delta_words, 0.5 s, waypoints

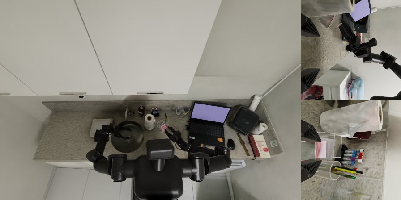R 157 1360 525, -50 38 78, 84 -1 54, 36. L -197 1300 444, 97 17 -20, -20 0 -98, 64. Camera 1460, -1 84 54, 100 1 0

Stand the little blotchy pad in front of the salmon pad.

R left 6 away 7 tipaway 7 cw 2 tipleft 5 close 15 L right 0 tipaway 0 open 1
